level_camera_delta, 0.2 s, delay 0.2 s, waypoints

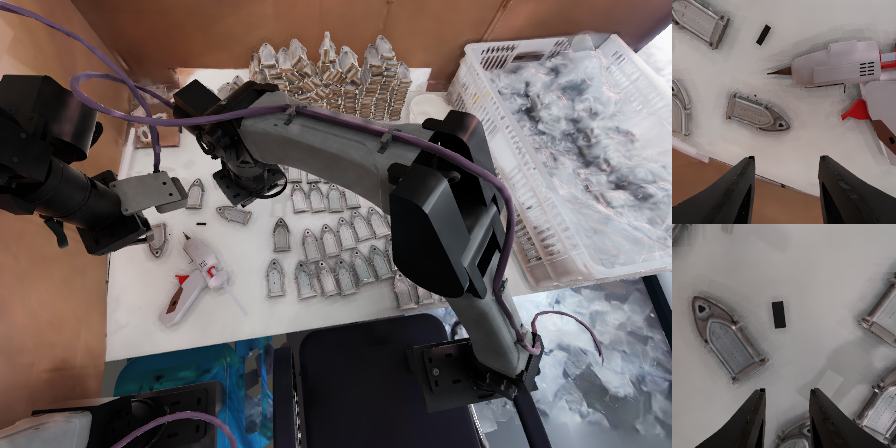R -138 471 275, -19 97 18, 77 3 63, 22. L -289 415 169, -3 99 12, 57 12 -82, 34. Camera 548, 6 91 41, 100 -6 0

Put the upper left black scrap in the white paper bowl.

R474525520508486502499 L487434448519444477510
